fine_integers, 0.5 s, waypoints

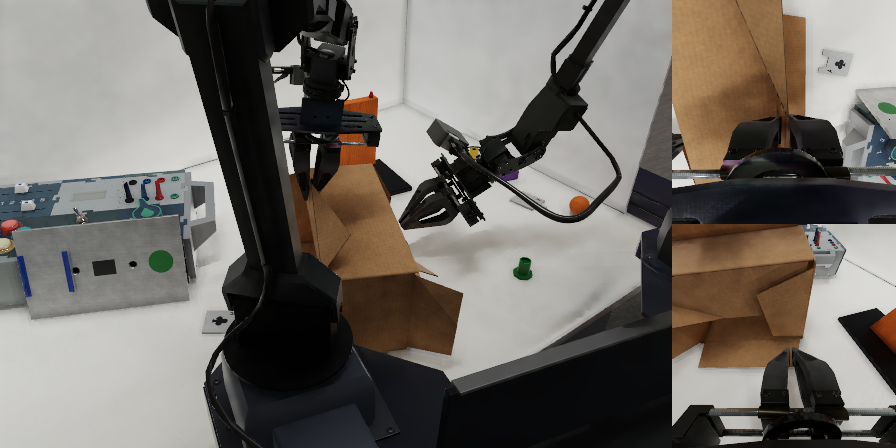R 276 0 69, 20 80 -57, 97 -24 0, 0. L 225 186 196, 8 10 -99, 24 96 12, 3. Camera -395 415 586, 76 -33 -56, -39 -92 0
27568,34,6854,-18570,-14641,-9810,0,22528,18597,19646,3714,30427,1714,253

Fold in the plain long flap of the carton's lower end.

26171,-2738,2438,-18561,-14650,-9522,0,21156,18788,20682,3569,29561,1484,0
